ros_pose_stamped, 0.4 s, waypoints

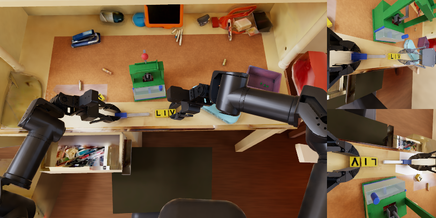R 469 12 20, -2 50 -87, 100 4 0, 30. L 461 243 21, 3 -72 -69, -100 -4 0, 20. Camera 150 58 974, 33 -1 -94, -2 -100 0
right_pose: {position: {x: 0.4688, y: 0.0119, z: 0.0195}, orientation: {x: -0.671, y: -0.695, z: -0.180, w: 0.187}}
right_gripper: {position: 0.0297}
left_pose: {position: {x: 0.4608, y: 0.2425, z: 0.0208}, orientation: {x: 0.664, y: -0.638, z: 0.281, w: 0.271}}
left_gripper: {position: 0.0199}

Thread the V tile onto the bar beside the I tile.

right_pose: {position: {x: 0.4688, y: 0.0118, z: 0.0195}, orientation: {x: -0.670, y: -0.695, z: -0.180, w: 0.187}}
right_gripper: {position: 0.0000}
left_pose: {position: {x: 0.4621, y: 0.2094, z: 0.0196}, orientation: {x: 0.663, y: -0.639, z: 0.280, w: 0.272}}
left_gripper: {position: 0.0000}
